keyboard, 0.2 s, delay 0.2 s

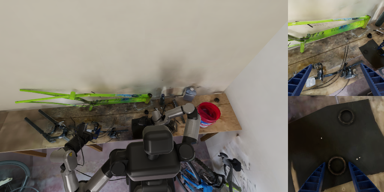R -8 1278 396, -37 93 5, 14 0 99, 49. L -393 967 305, 26 57 78, 95 -2 -30, 102. Camera 1293, -1 86 51, 100 2 0

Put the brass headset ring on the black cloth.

R> d22 r17 w31 q7 l3
